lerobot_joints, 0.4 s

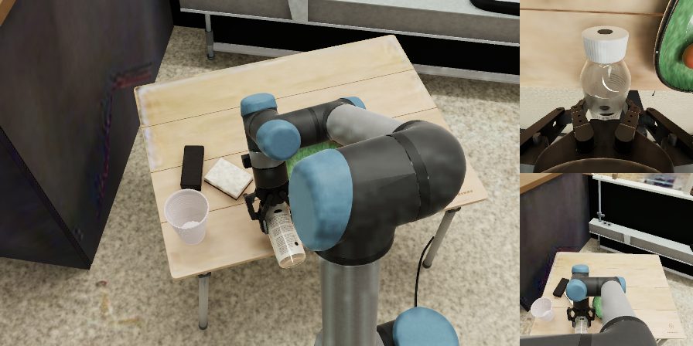R joints -182 -71 113 -96 -90 0, 373 125 65, -57 2 -82, -4 -100 0, 60. Camera -150 356 1171, 51 -18 -84, -33 -94 0
{"j1.pos": -181.6, "j2.pos": -71.3, "j3.pos": 112.9, "j4.pos": -96.4, "j5.pos": -89.6, "j6.pos": 0.3, "grip.pos": 70}

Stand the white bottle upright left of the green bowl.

{"j1.pos": -180.8, "j2.pos": -75.9, "j3.pos": 116.3, "j4.pos": -102.2, "j5.pos": -90.3, "j6.pos": 5.2, "grip.pos": 24}
